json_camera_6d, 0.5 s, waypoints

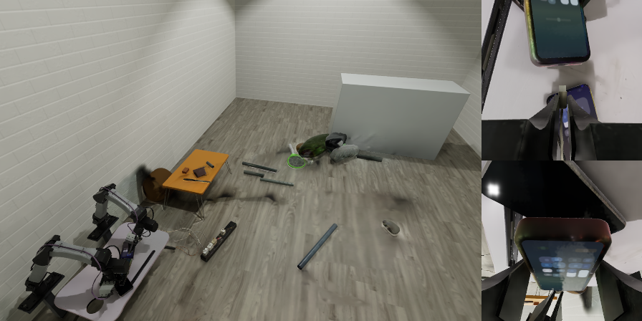R -671 631 1361, -1 71 70, -100 1 -3, 72. L -663 542 1461, -30 90 -32, -92 -36 -14, 9. Camera 1611, 0 -83 -56
{"right": {"position": [-0.671, 0.631, 1.361], "rotation": [0.029, 0.701, -0.713, -0.999, 0.011, -0.030], "gripper": 0.072}, "left": {"position": [-0.663, 0.542, 1.461], "rotation": [0.245, -0.253, -0.936, -0.921, -0.363, -0.143], "gripper": 0.009}}

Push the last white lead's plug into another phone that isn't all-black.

{"right": {"position": [-0.671, 0.631, 1.361], "rotation": [0.029, 0.701, -0.713, -0.999, 0.011, -0.030], "gripper": 0.055}, "left": {"position": [-0.665, 0.548, 1.466], "rotation": [0.260, -0.226, -0.939, -0.913, -0.375, -0.162], "gripper": 0.000}}
